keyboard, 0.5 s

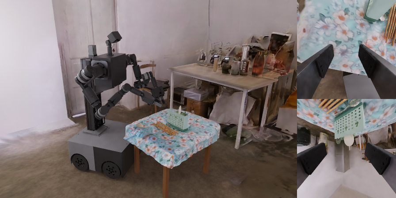R 87 667 1726, 85 51 13, -13 -3 99, 74. L 131 781 2022, 36 89 -29, -54 -6 -84, 46. Camera 916, 0 34 94, 100 0 0

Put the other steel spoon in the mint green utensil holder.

R> a47 r18 s15 x1 L> a13 f41 s136 k9 e8 l16 x26
